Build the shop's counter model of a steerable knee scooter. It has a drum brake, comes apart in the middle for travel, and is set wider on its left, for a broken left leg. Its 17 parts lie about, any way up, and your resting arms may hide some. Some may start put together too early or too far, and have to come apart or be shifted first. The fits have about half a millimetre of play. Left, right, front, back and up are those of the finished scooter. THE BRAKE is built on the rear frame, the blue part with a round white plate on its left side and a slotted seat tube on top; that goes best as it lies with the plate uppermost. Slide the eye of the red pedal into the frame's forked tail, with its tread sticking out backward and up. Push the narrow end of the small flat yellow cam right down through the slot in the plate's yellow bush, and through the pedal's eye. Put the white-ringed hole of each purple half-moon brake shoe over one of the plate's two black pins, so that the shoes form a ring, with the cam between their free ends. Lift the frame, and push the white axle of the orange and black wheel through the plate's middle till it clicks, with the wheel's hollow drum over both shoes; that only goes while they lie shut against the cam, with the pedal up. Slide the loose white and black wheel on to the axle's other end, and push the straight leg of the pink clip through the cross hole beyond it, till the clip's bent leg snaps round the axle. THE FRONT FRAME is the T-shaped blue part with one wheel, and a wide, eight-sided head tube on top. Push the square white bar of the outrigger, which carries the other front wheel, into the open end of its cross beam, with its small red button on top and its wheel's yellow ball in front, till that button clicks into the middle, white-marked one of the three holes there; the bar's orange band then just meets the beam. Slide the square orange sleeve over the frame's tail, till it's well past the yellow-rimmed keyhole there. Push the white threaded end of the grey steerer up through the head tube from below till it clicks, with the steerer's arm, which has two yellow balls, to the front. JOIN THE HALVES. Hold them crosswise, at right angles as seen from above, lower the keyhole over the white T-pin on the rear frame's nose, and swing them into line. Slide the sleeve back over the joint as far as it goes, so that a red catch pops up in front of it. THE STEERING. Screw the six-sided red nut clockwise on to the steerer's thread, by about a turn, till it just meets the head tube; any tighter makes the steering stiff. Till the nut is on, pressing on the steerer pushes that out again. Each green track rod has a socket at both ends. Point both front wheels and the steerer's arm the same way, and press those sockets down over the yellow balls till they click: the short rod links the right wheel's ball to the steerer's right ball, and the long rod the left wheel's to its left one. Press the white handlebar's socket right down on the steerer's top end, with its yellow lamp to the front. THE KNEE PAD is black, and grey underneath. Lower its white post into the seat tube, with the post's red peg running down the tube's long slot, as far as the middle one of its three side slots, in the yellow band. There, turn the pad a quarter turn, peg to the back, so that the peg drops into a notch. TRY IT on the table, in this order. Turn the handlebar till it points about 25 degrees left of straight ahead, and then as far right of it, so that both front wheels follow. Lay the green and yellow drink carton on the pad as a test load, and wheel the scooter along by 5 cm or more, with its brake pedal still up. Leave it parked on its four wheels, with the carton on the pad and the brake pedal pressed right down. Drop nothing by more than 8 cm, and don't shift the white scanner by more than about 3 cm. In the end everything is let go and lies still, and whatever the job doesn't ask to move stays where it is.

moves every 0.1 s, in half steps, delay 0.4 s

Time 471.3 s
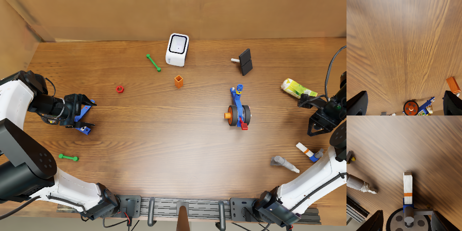C567 R618665299489592462576532556046 L416656320541590515499484599068

R499534472482494503500 L432526497485472525500
R499532474482494503500 L456512498491484518500
R499532474482496503500 L468502498495490514500
R499526478486496503500 L474498497497494512500
R499516488492498500500 L476496499499496512500
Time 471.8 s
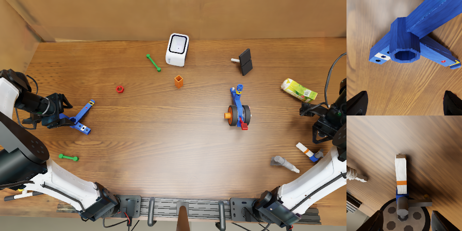C567 R620668296493591458575532557046 L396663322520597510472496596068

R502504496 L478496499498498510500
R500502498 L480496497498498510500
L482496499498498508500
L486494501500498506500
L490494502
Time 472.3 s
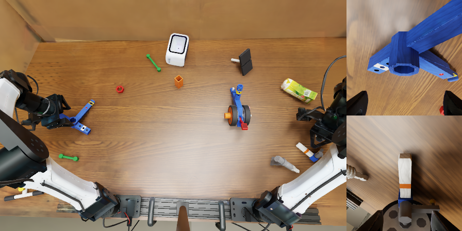C567 R620672293493587451574537556046 L394664322517598509470497595068

L496496502
L498496502
hold
hold
hold
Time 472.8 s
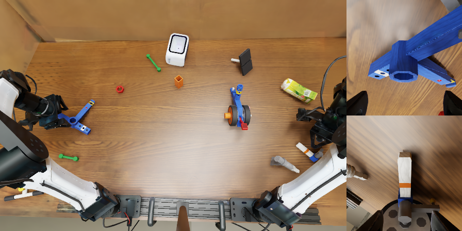C567 R620672293493587451574537556046 L392664321514599508469497595068

hold
L500508500502500502490
L500516498502498504490
L504530492500498504495
L511540479496496502500
L513536477
L513522479
L513516483
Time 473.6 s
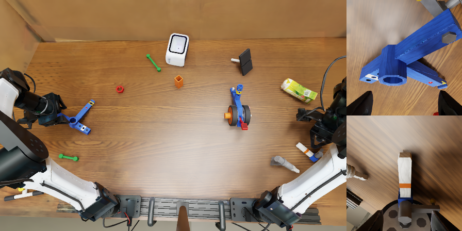C567 R620672293493587451574537556046 L390666323510599512468492595058

L511518487
L513522487
L515522487496500500500
L515524485
L517526485494500498500
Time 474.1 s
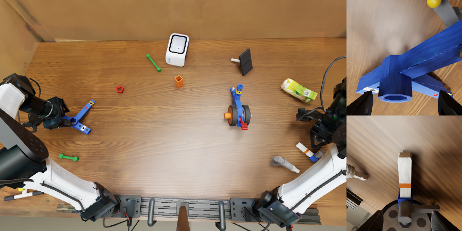C567 R620672293493587451574537556046 L390670323509599512467491594058

L517520485494502498500
L517516485494502496500
L517516485494502496500
L517514485494502496500
L517514485494502496500
